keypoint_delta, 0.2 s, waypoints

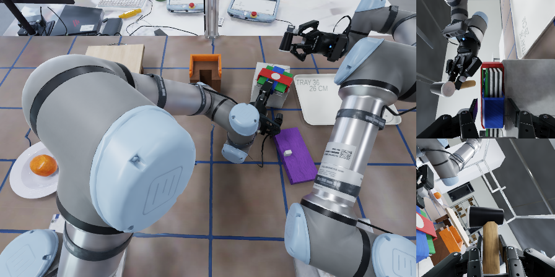R 273 488 672, -96 -24 -12, 16 -88 45, 25. L 214 593 547, 47 1 88, 0 100 -1, 46. Camera 725, -1 87 49, 100 1 0

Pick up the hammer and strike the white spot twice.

R504499503503478512495522490 L500500500500496500500505500
